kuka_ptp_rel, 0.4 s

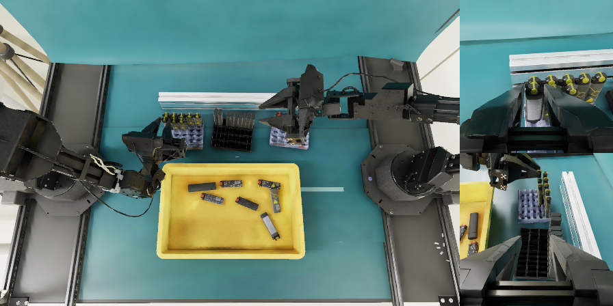R joints -28 -10 49 120 25 -132, 130 -65 182, 7 91 -40, 100 -8 -1, 31. L joints -12 15 53 81 79 -159, 148 198 90, 96 -13 -23, -13 -99 3, 21. Camera -158 24 806, 29 -1 -96, 0 -100 1

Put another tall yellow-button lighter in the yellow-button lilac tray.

R: PTP_REL {A1 -4.14, A2 2.53, A3 -3.43, A4 -17.86, A5 10.27, A6 24.62}
R: GRIP(32.0)
L: PTP_REL {A1 -1.09, A2 -2.11, A3 0.16, A4 -1.37, A5 0.76, A6 1.89}
L: GRIP(32.2)
